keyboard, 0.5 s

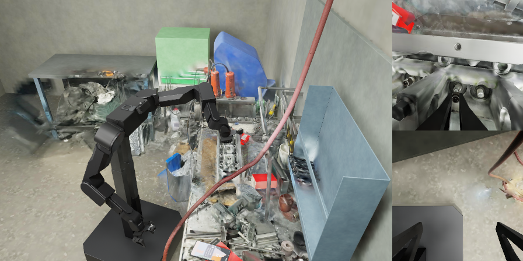R -289 1542 1097, 41 90 -16, -37 0 -93, 99. L 194 1090 1446, 23 96 17, 3 17 -98, 10. Base. Camera 1214, 0 56 83, 100 0 0

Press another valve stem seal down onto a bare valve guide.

L> d3 f1 w3 q1 x5
